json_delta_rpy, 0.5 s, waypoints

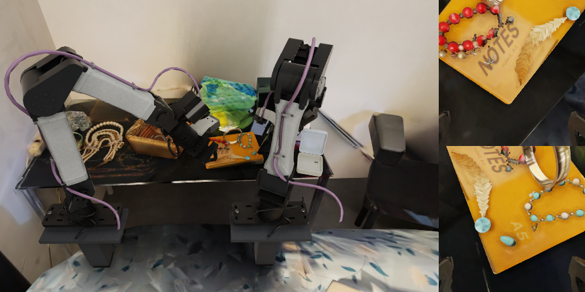R 255 -260 76, 16 62 -77, 96 -28 -2, 85. L 205 -67 86, 37 -39 -84, -70 -71 2, 88. Camera -490 -121 713, 75 1 -66, 0 -100 -1

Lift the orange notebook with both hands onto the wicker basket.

{"right": {"position": {"x": -0.3, "y": 0.0, "z": 0.6}, "rotation": {"roll": 0.1, "pitch": -0.1, "yaw": -0.3}, "grip": 0.96}, "left": {"position": {"x": 6.1, "y": -8.2, "z": -11.7}, "rotation": {"roll": -1.5, "pitch": -3.1, "yaw": -1.9}, "grip": 0.99}}
